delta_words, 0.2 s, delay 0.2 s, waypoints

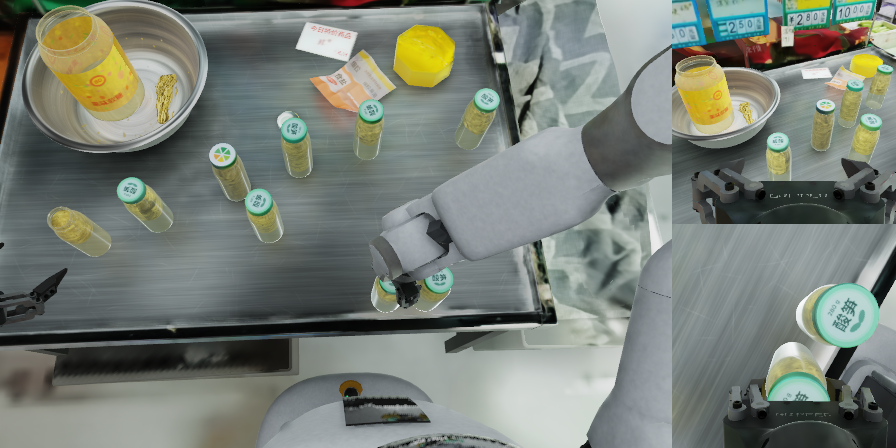R 103 904 206, 0 100 0, 50 0 -87, 62. L -425 671 197, 28 57 77, 93 2 -36, 102. Camera 1015, 0 94 34, 100 0 0

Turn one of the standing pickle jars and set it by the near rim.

R right 2 down 7 tipaway 0 open 27
